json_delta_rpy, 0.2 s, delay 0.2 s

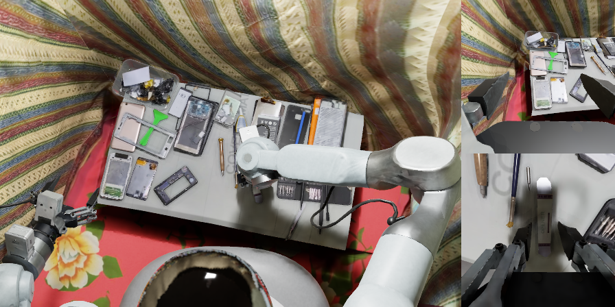R 357 -67 17, 1 0 -100, 29 -96 1, 36. L 299 338 247, 78 -20 -59, -25 -97 1, 92. Camera 116 -24 1369, 23 2 -97, 3 -100 -1

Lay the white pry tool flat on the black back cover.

{"right": {"position": {"x": 0.1, "y": 0.3, "z": -1.8}, "grip": 0.40}}
